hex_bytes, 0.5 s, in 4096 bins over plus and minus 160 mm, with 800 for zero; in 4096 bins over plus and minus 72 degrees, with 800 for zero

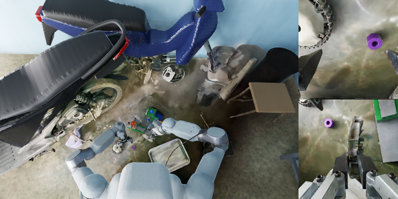R 10 1405 333, -46 88 -9, 45 32 83, 15. L -181 1485 280, 10 97 -24, 92 0 40, 89. Camera 1557, 1 90 44, 100 -1 0

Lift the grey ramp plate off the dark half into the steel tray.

1BF8C06118E8A4AB88FFF9213EF79A8399859581AC
